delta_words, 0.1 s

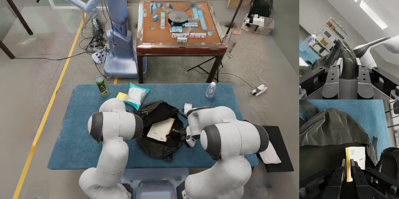R 130 1147 428, -79 61 7, -56 -76 32, 9. L -33 979 529, 97 -22 10, -9 -69 -72, 26. Camera 1226, 0 84 54, 100 0 0

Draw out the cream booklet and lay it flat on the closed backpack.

R up 2 away 6 tipaway 1 close 9 L close 26
